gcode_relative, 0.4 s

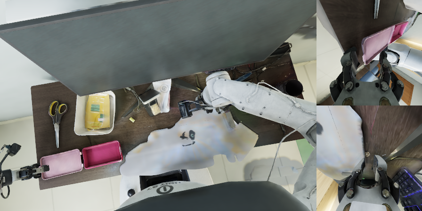R 352 -228 35, 0 3 -100, 100 6 0, 23. L 219 477 34, 3 -71 -70, 3 -70 71, 60. Camera 218 -3 902, 19 -4 -98, -20 -98 0

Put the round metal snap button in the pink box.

T1 G91 G1 X1.3 Y0.8 Z-6.2 A-0.2 B0.0 C0.1 S24.7
T2 G91 G1 X0.0 Y0.0 Z0.0 A0.0 B0.0 C0.0 S59.6
